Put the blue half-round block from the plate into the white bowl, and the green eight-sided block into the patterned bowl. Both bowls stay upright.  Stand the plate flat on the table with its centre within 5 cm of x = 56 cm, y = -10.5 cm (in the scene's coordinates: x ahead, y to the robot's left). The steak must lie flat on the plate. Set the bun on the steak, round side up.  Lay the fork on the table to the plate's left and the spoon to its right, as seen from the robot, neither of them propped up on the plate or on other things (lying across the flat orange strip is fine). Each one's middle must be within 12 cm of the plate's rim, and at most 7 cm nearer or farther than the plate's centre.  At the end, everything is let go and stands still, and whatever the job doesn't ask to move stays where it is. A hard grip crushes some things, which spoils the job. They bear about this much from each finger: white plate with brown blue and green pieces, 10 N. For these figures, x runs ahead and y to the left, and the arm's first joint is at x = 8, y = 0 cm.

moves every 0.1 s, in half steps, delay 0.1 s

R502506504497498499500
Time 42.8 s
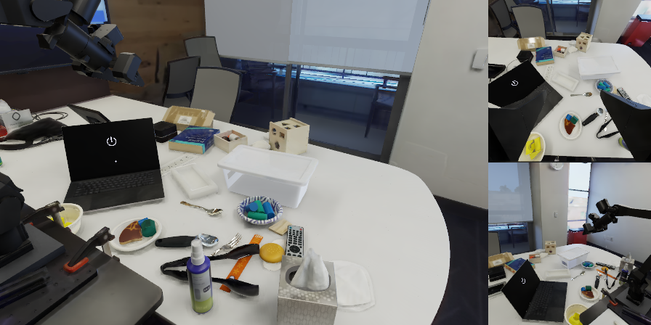C527 R426542446537565566586502449086

R505524511492494497500
R511550521481488494500
R512578530473482491500
R512602534466474490500
R511620535462468490500
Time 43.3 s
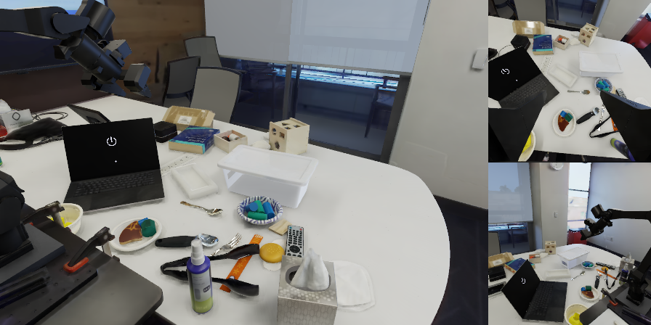C527 R428554450534572560591492459086

R507636532459462489500
R503652523454458489500
R496660513453454490500
R489662501454452492500
R484660490455450495500
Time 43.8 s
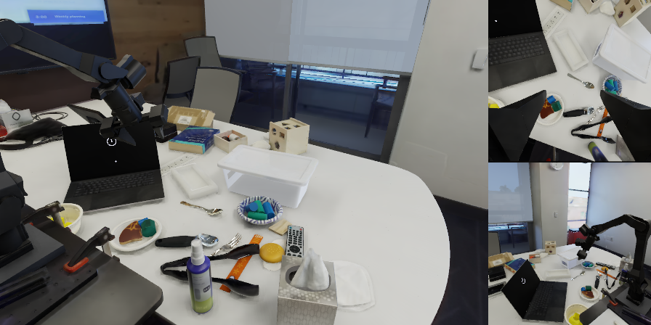C527 R427595455521591537597476505086

R477652480459450498500
R473642469462452499500
R472626462465456502500
R472608462470460504500
R476584465477468503500
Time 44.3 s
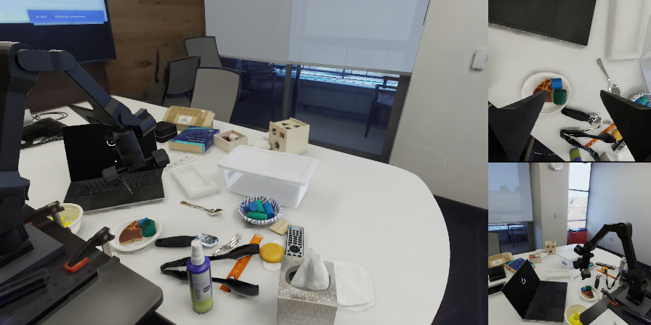C527 R421626448511598515587484547086

R481562471483476502500
R489536483489484501500
R495514494496494502500
hold
hold
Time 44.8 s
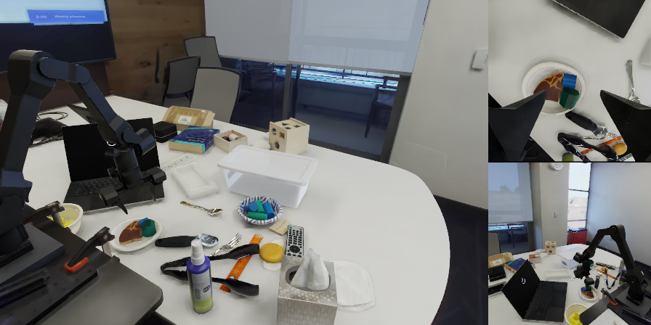C527 R418637442507600505579491561086

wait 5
R500506500500502500485
R501512497500506500485
R501516497500508500480
R501518497500510500491
R500516500500508500476
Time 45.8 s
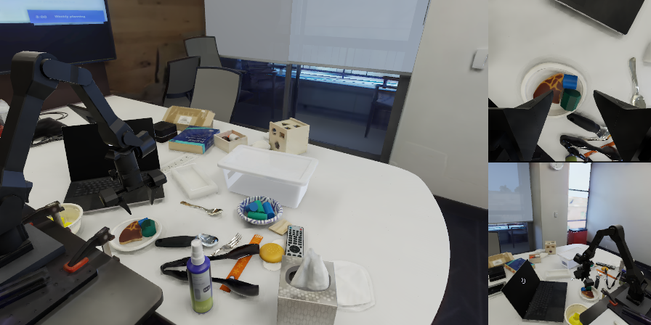C527 R417640442507600505582491557047

R500516500502508499493
R502516499500504500492
R500518500500502500508
R501514502
R501512502
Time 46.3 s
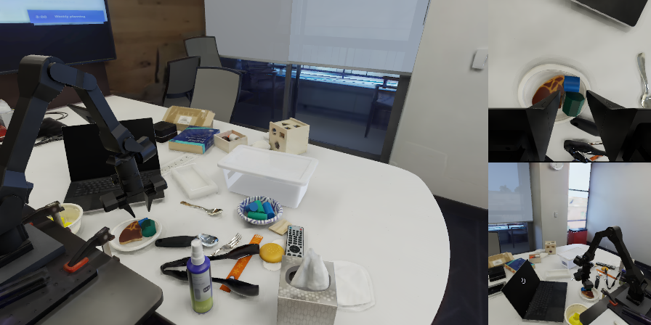C527 R417643442508600505584491554040

R500510500
R502510499
R501510502
R501510502
R500510500
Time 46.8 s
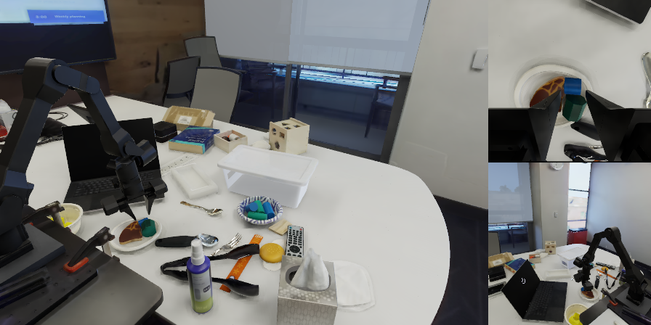C527 R417646442508600505584491554039

R502508504
R500510500
R503508501
R501508502
R500510500
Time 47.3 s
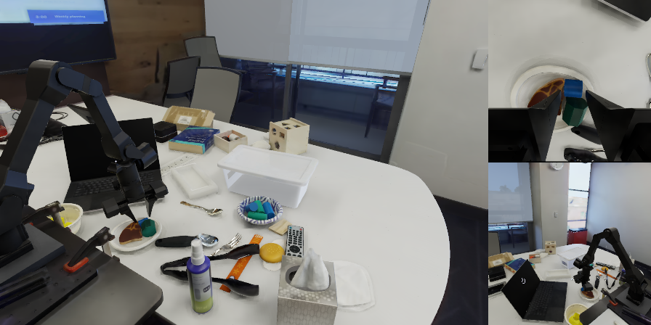C527 R417648442508600505584491554039

R501508502
R504506503
R502506504
R501504502
hold
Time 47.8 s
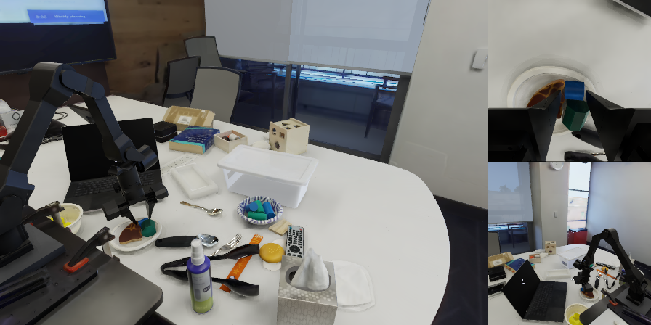C527 R417650442508600505584491554039

hold
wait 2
R501500502500500500495
R501500502500500500495
R503500501500500500492
R500500500500500500492
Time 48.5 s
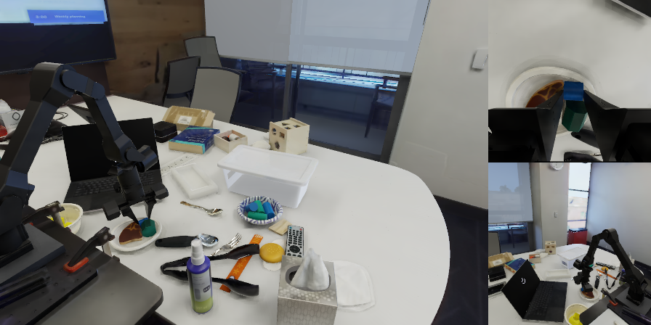C527 R418650442508600505584491554031

R500498500500500500492
R500500500500500500492
R500490500500500500495
R499482498500500500495
R500476500500500500506
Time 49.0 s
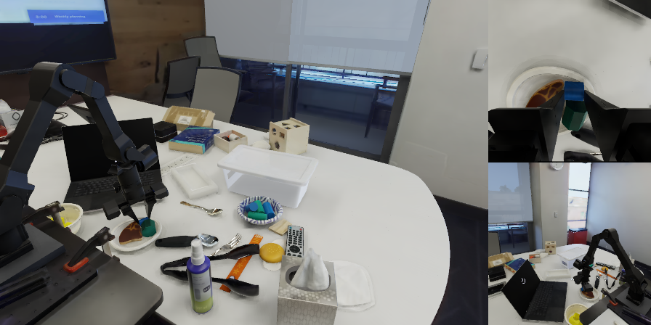C527 R418649442508600505584491554028

R499476498
R500474500
R500474500
R500474500
R501474502
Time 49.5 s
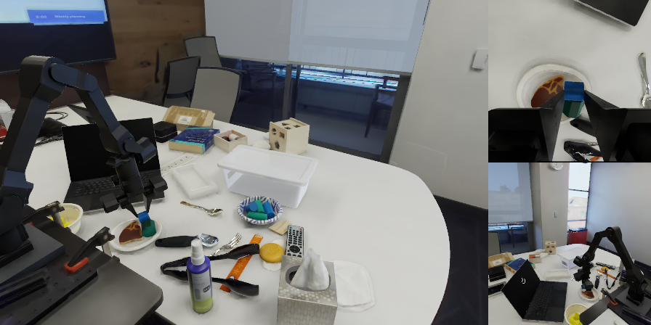C527 R417643442508600505584491554028

R500474500
R500474500
R501484502
R501494502
hold
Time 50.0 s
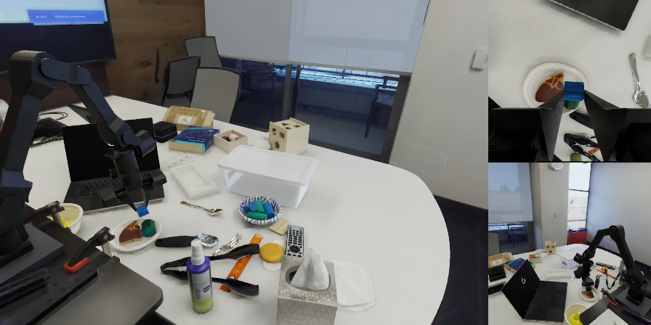C527 R418638442508600505584491554028

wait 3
R498500501
R493500504501504502500
R490498503501510502500
R479498504502514504500
R473498504501516506500
R467498505501520506500
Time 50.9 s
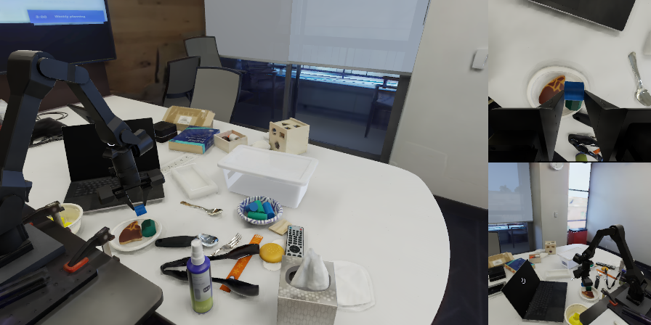C527 R414637443507600505588492546028

R463496507501524506500
R460498504500528509500
R454498503500530509500
R452496502498534510500
R447494502498536510500
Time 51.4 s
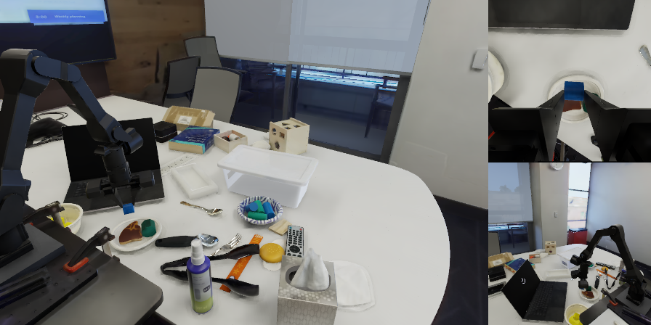C527 R405636444502600504597497523028

R445494501498536510500
R444496499498538510500
R445496496494540510500
R444494495494540510500
R444492495494540510500
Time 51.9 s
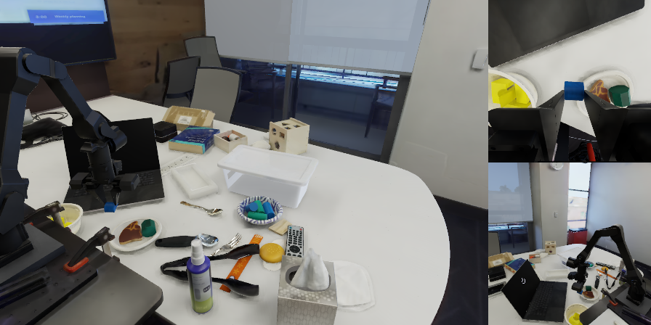C527 R393635444497600501600504493028

R442494491493540508500
R444494490492540506500
R447494488492540506500
R450494485490538507500
R454494483489536505500
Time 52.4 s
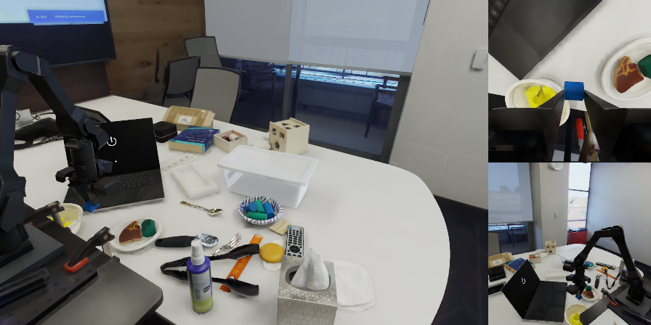C527 R379633442491600497590507456028

R454494485491534504500
R457494486490532503500
R463496485490530503500
R469494487492528502500
R471494487494524501500
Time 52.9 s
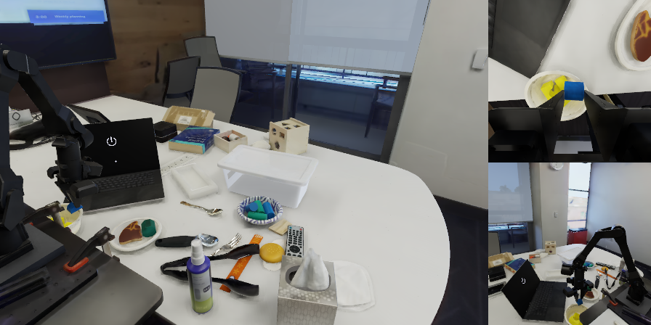C527 R370632439488599492576504435028

R475496490494520501500
R481498489494516501500
R487498491496512500500
R492500493497506499500
R494500496
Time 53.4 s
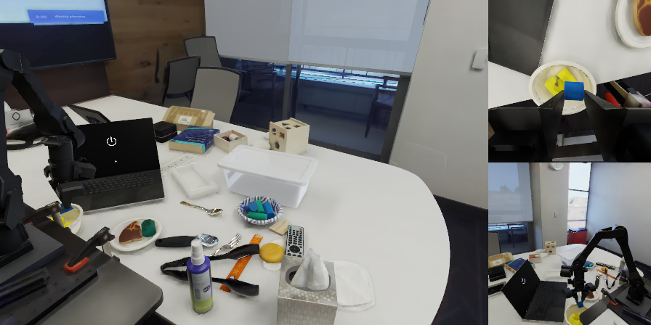C527 R365631437487599490566501425028

hold
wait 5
R498510501500504500500
R496520502500510500500
R494526501498512501500
R494528501498512501500
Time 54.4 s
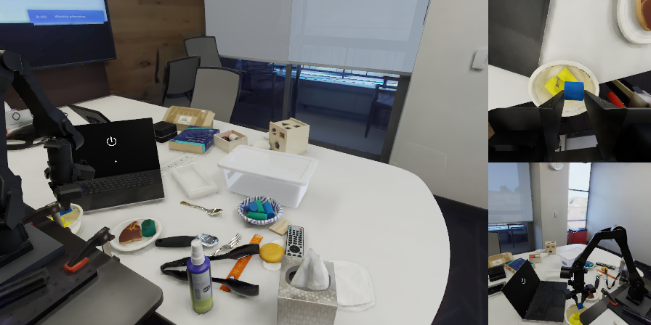C527 R364633437487599490562500422028

R494530501500510500500
R495530503500508500500
R498530501
R500530500
R500526500
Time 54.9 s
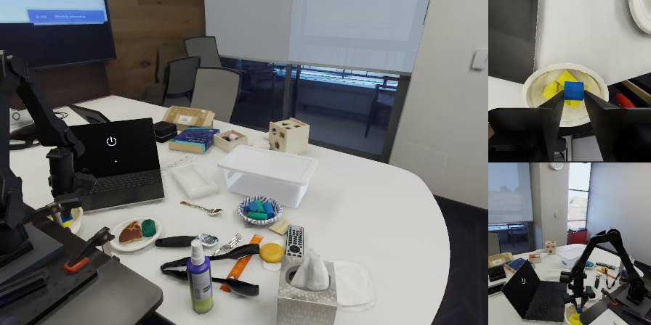C527 R363640437487599491557500418028

R499522498
R500516500
R500512500
R499506503501500502514
R500502500500500500511
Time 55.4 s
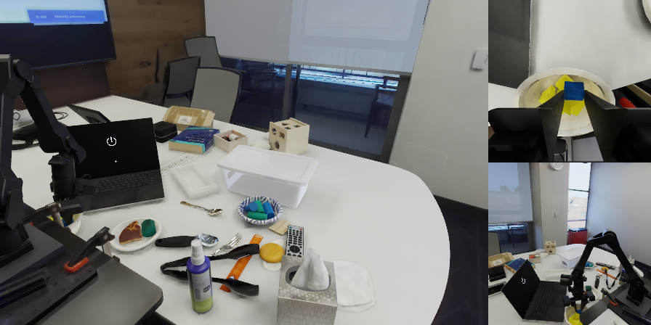C527 R363645437486599491557500418032

R498500501500500500506
R500500500500502500495
R500490500
R500482500
R500476500
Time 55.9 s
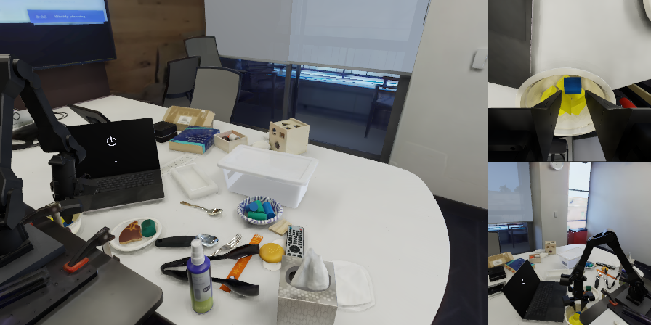C527 R363643437486599492557501418036

R499476498
R500476500500500500505
R500474500500500500505
R500474500500500500512
R499474498500500500509
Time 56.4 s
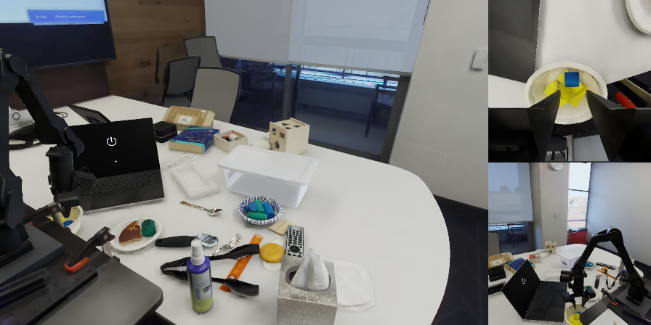C527 R363637437486599491557500418044

R500484500500500500505
R501494502
hold
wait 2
R509500504
R535502512504504498500
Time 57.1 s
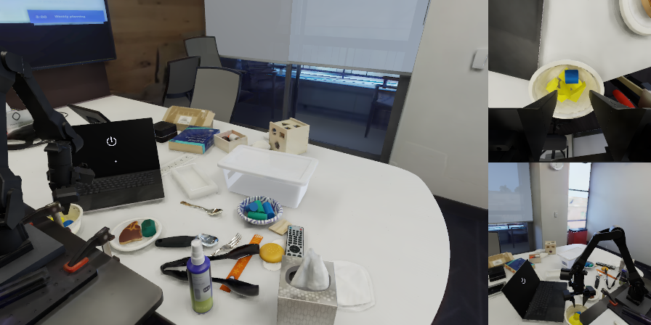C527 R364635437486599491557500418050

R571504521506510495500
R603506523505514493500
R630504523507518492500
R647506512508520489500
R657506496505520488500
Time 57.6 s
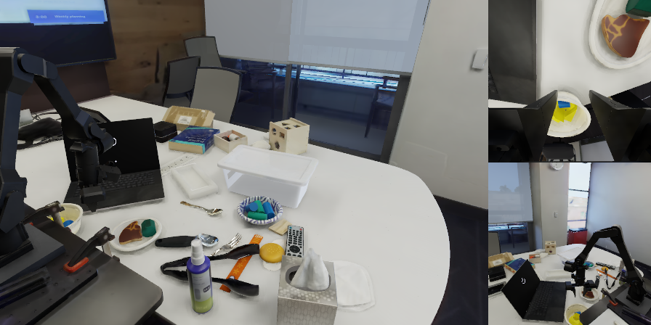C527 R386636442490599497547502412050

R656506481503518487500
R643506469503518487500
R621504460501516488500
R592502465501512493500
R553502476498506496500
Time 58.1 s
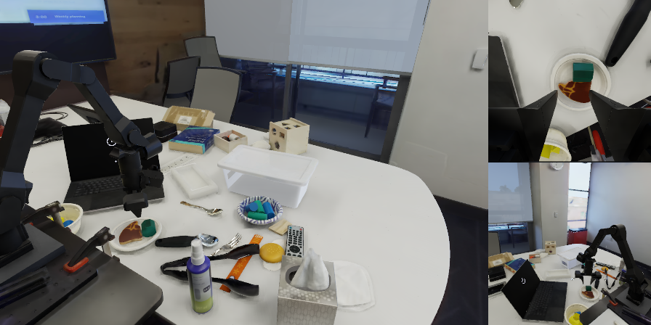C527 R423637435500600501532501405050

R520502490
hold
hold
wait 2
R501510502
R503520501
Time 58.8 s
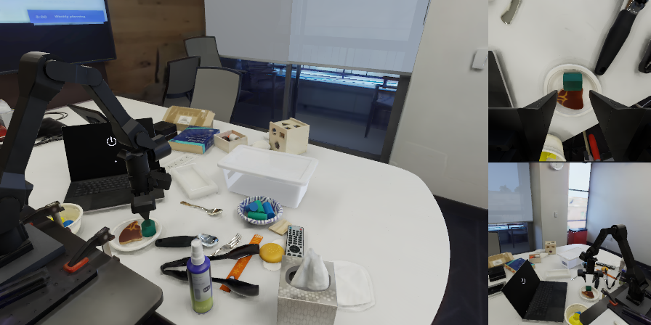C527 R425638434500600500531500405050

R503524501
R503520501502498499500
R503518501
R500516500
R501516502
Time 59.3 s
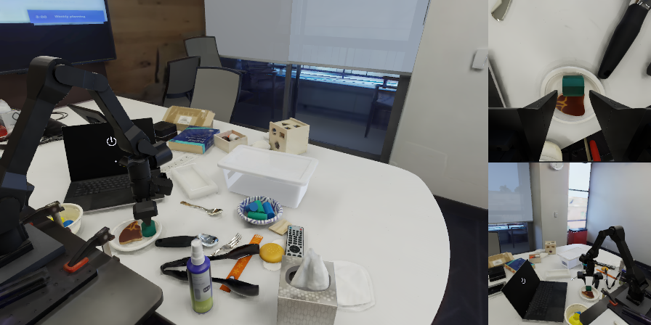C527 R426642434500600501532501405050

R500514500
R500512500
R500512500
R501512502
R500510500
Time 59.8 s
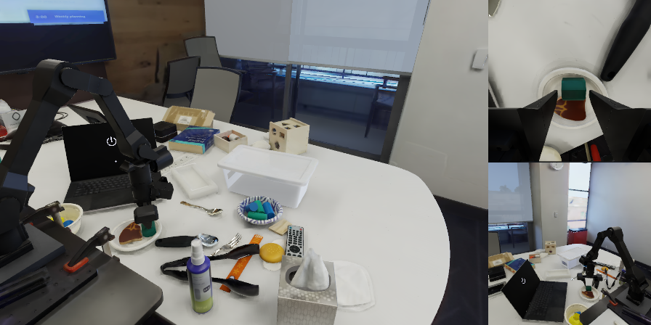C527 R426646434500600501532501405050

R500508500
R500508500
R500508500
R500508500
R500510500
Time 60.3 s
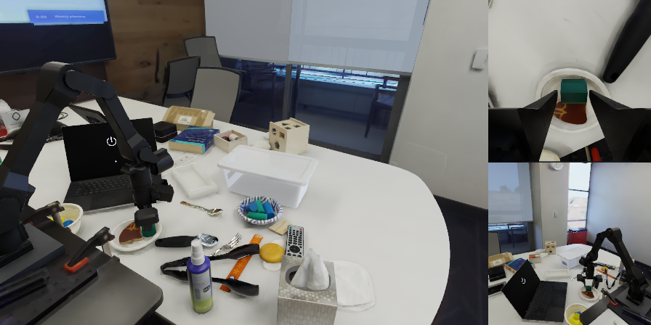C527 R426648434500600501532501405050

R500510500
R500510500
R500506500
R500506500
R500508500
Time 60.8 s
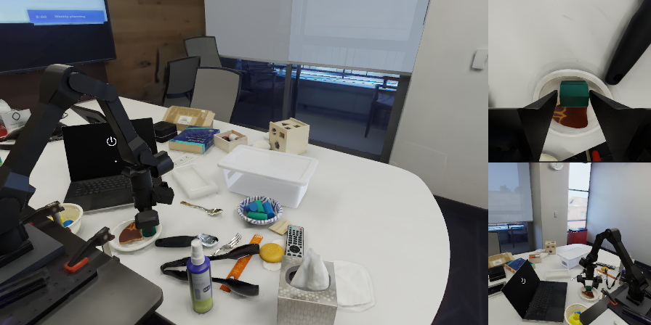C527 R426650434500600501532501405050

R500506500
hold
hold
hold
R500500500500500500495
R500500500500500500495
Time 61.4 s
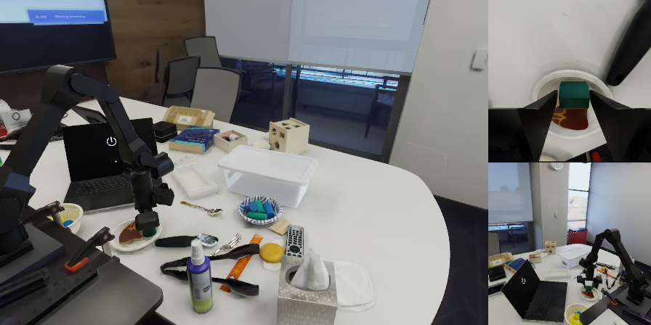C527 R426651434500600501532501405048

R500500500500500500492
R501498502500500500492
R500500500500500500495
R499500498500500500492
R499490498500500500495
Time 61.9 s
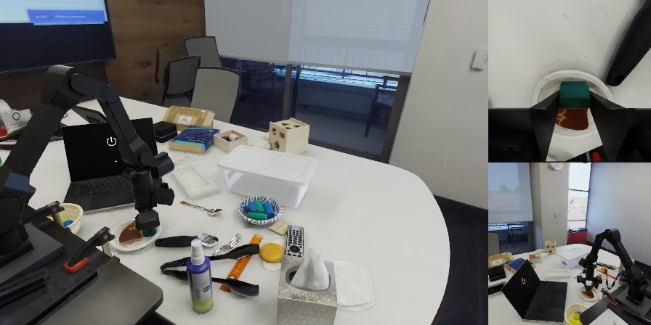C527 R426651434500600501532501405038

R500482500500500500495
R500474500500500500495
R497474499500498500506
R500470500
R497472499
